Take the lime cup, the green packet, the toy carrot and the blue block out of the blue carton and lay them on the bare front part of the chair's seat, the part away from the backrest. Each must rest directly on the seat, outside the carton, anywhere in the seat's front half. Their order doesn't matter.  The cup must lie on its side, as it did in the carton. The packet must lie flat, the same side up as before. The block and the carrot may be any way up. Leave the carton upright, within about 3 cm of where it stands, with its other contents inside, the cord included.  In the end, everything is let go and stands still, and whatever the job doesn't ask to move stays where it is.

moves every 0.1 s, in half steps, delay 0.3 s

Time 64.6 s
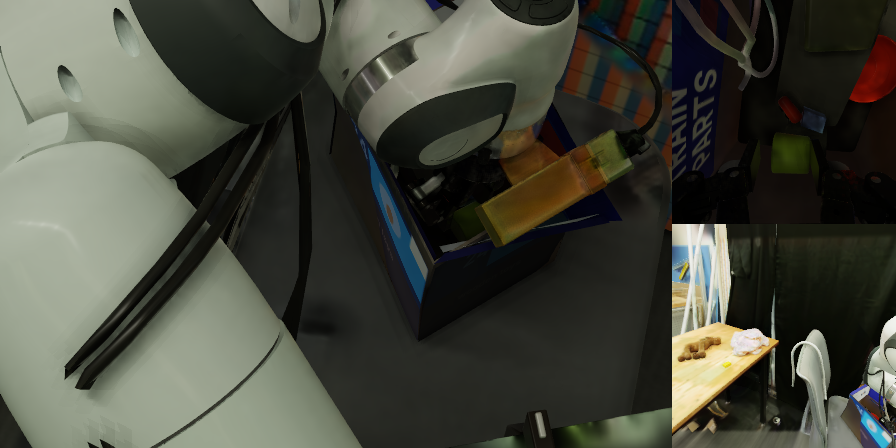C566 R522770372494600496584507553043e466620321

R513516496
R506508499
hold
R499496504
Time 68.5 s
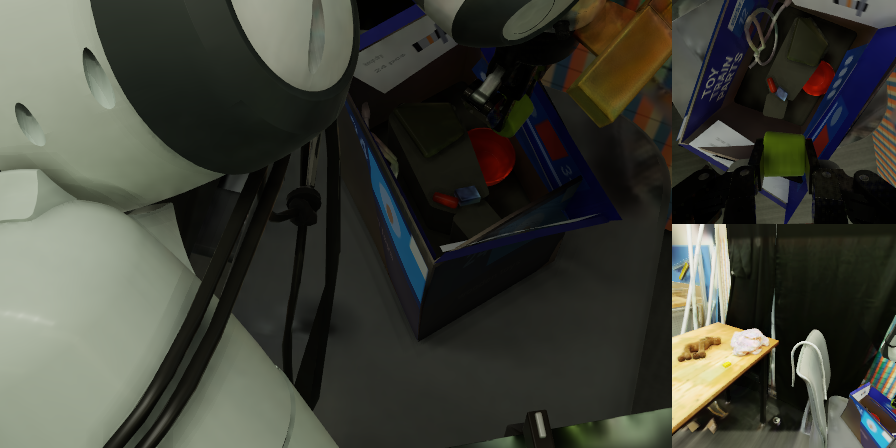C566 R530733380493600498563506577033e470598309

R561510595505460505490
R567516598503460504490
R567520594503460504490
R567530596503458504490
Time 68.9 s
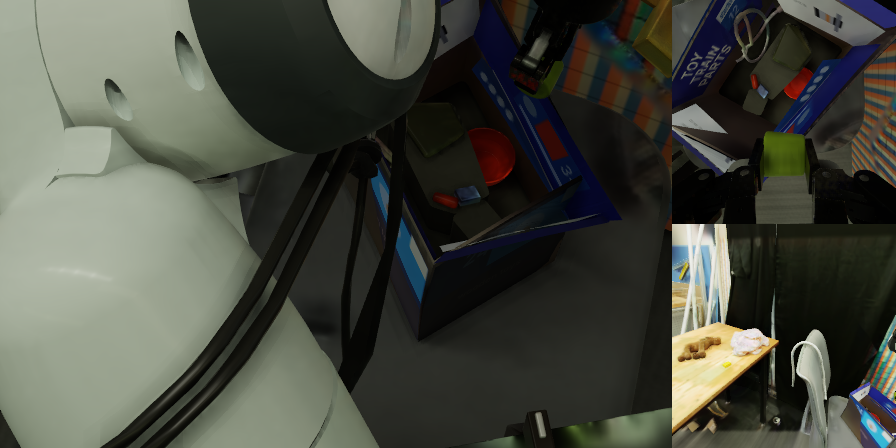C566 R537729388490599499549506587033e477599313

R565540596503454504490
R553542582503460504490
R543564574500468502490
R533586565500476502490
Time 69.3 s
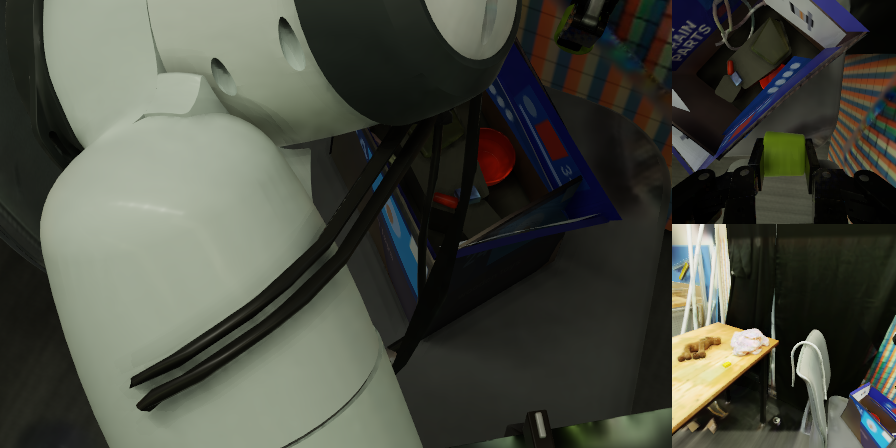C566 R545729397487599499535505594033e485604319

R526594560500480502490
R516610548500486502490
R509616539500490502490
R502622534502492502490
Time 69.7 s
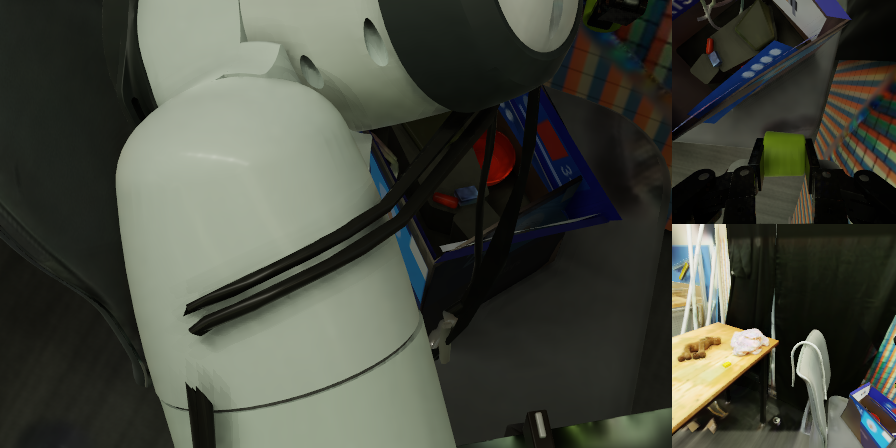C566 R553734406486599499520504598033e493613325

R498598535504494501490
R498600535506496501490
R498604535509498503490
R500616535509498503490
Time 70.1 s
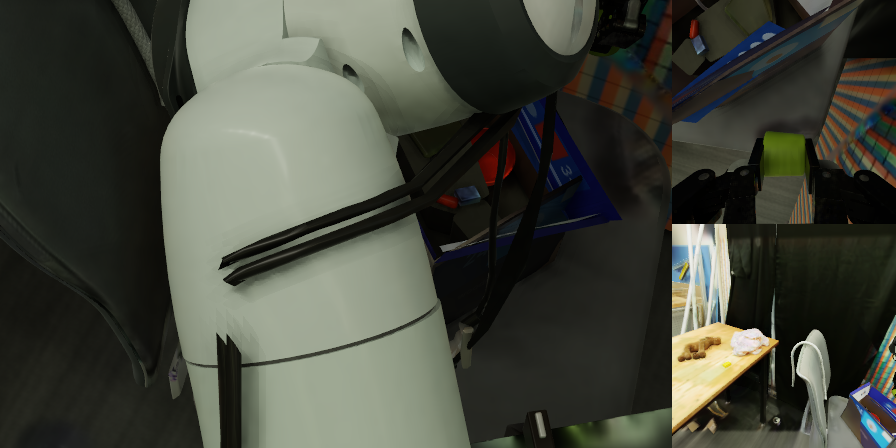C566 R555747406486599495516507598033e496623329

R501598532509498503490
R501604530509498503490
R499608531509498503490
R497618531511498502490
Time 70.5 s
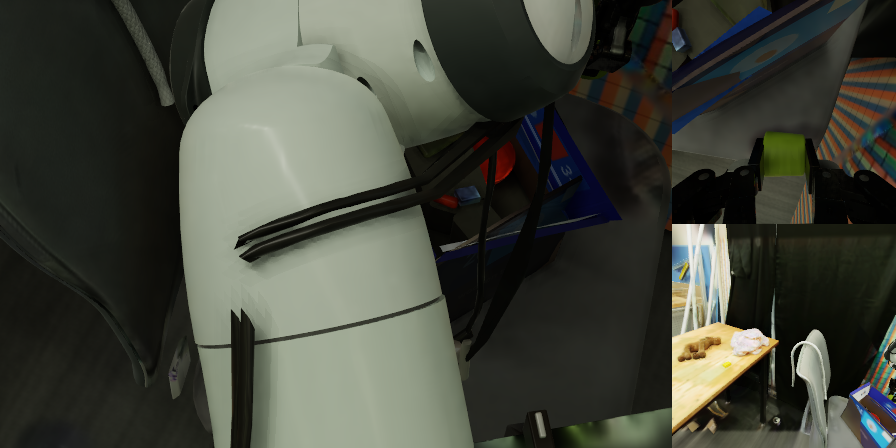C566 R554758407487599494515508599033e498630332

R497602531509498503490
R494606527509498503490
R492604526509498503490
R488602526511500504490
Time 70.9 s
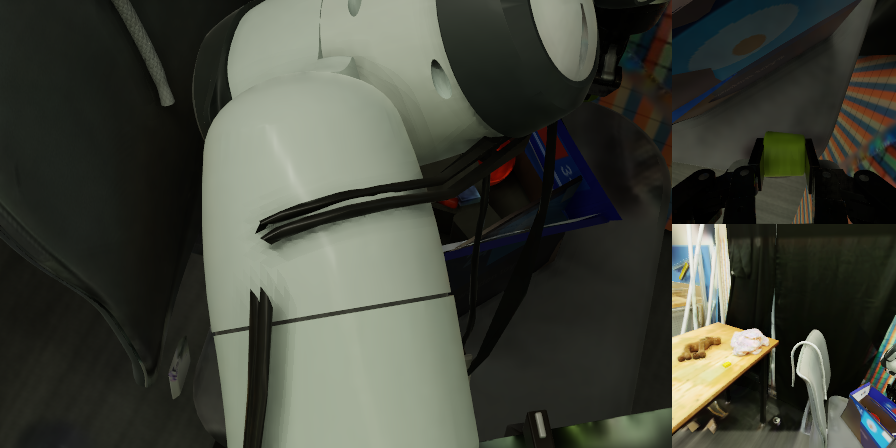C566 R554770407487599494515508599033e500638333

R488596524509500505490
R490580524509500505490
R494572525509502503490
R494564525509502503490
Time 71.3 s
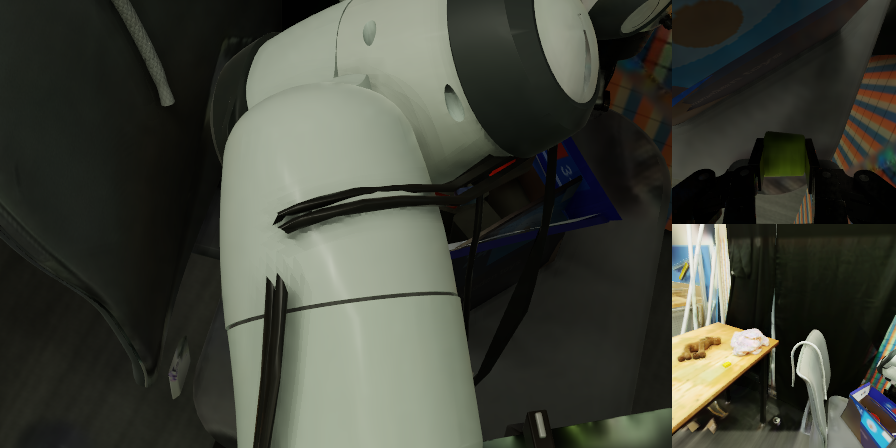C566 R553779407487599494514508599033e501646334

R494560525509504505490
R494558523509504505490
R493556521509504505490
R493554521509504505490
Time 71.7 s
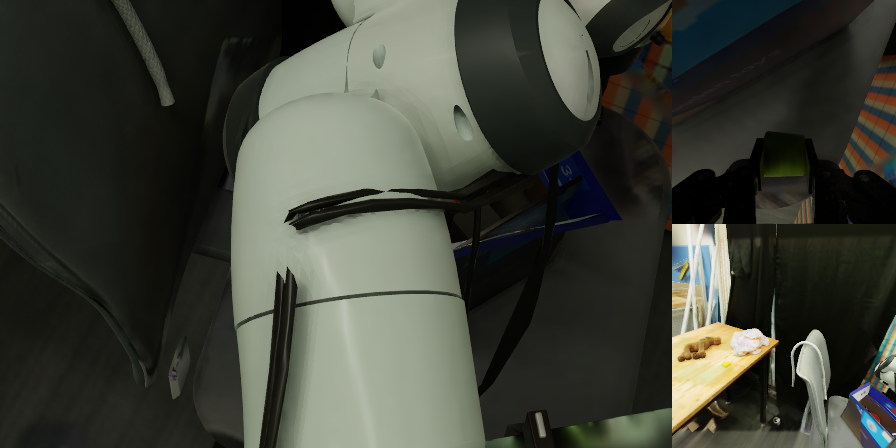C566 R553786407487599493512508599033e503652333

R492554522509504503490
R492552522509506503490e529538493
R491546520509506503490e530534495
R493540517507504503490
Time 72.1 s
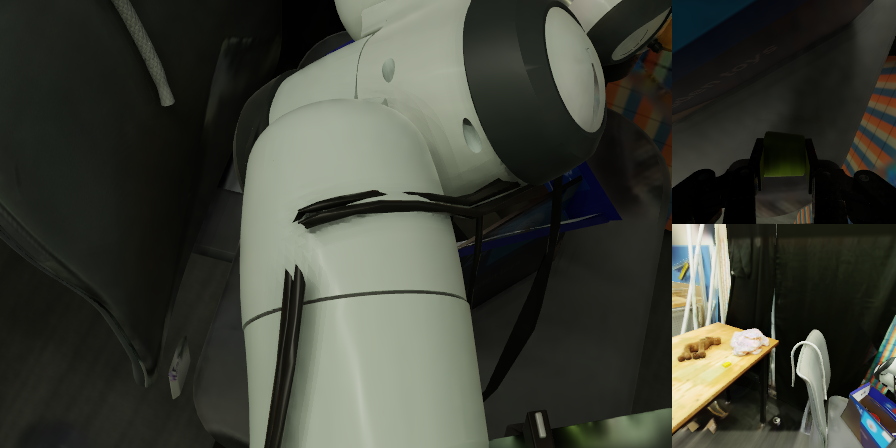C566 R553789407487599494512508599033e504654333

R498532514507504503490
R498528514505504503490
R496528513505504503490
R496528513
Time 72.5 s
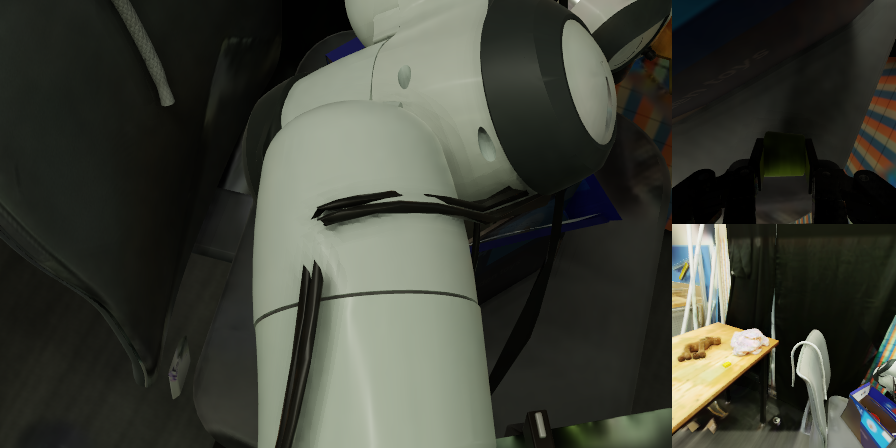C566 R552792408487599495513506599033e505656333

R498526511
R501520506
R501512504
R501504504
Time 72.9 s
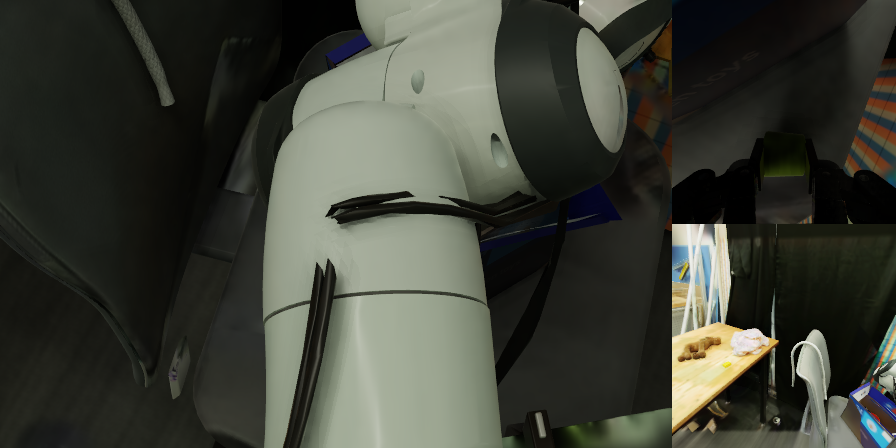C566 R552794409485599497514505599033e507657333

hold
hold
hold
R499498496
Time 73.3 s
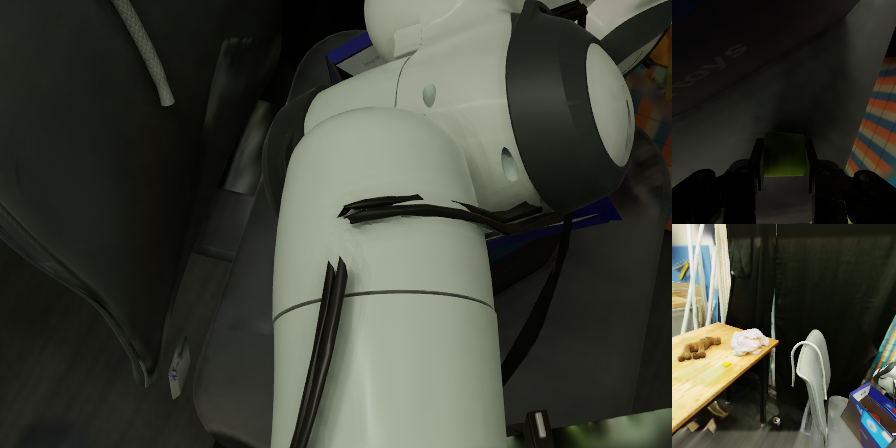C566 R552796409485599498515504599033e508659332

R499498496
R499498496
R499498496
R499498496
R499498496
R499498496500500500515
R499498496500500500515
R499498496500500500515
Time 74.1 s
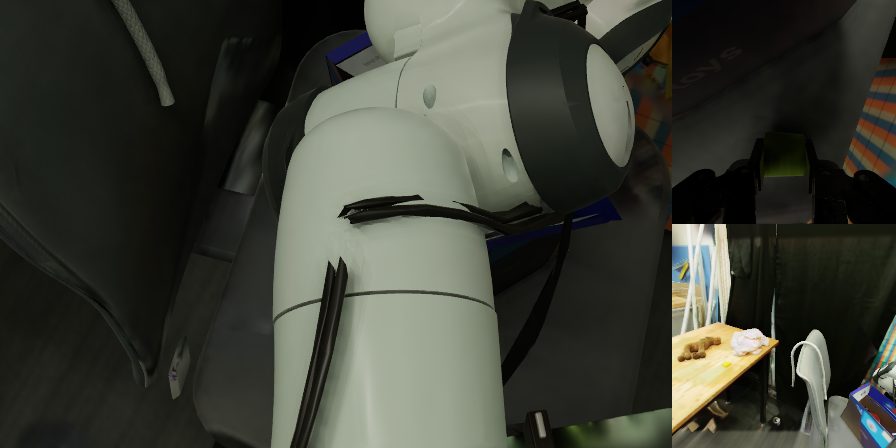C566 R552796410485599498514504599033e508660332

R499498496500500500508
R499470496
R499442496
R500400498
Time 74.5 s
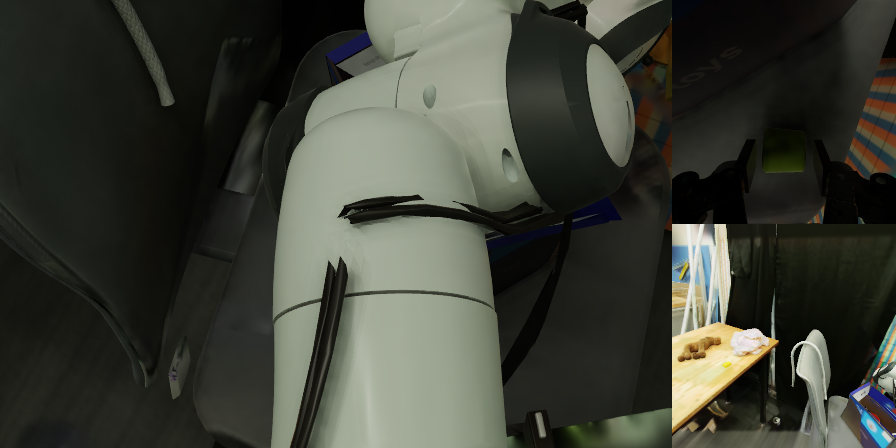C566 R552796410485599498515504599048e508659332

R495366497
R490346491
R483338485
R480338477497496505493
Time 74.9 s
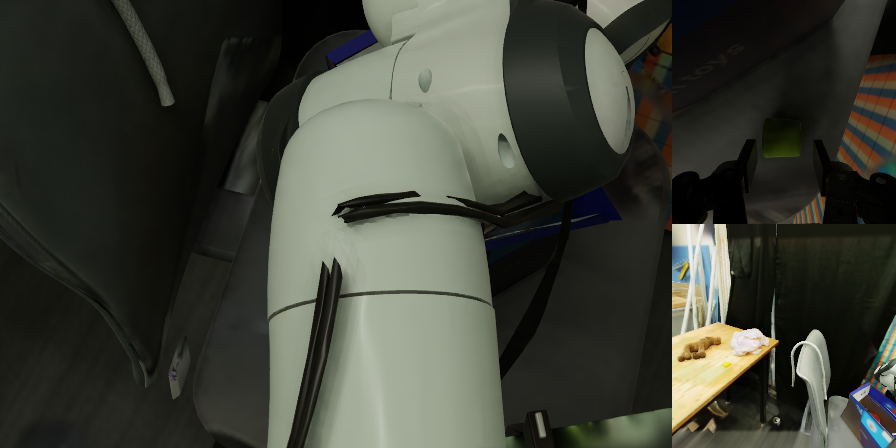C566 R554790411486599499516503599048e507654333

R482340475497496505493
R481344473497496505492
R481346473497496505500
R480346475497498507495
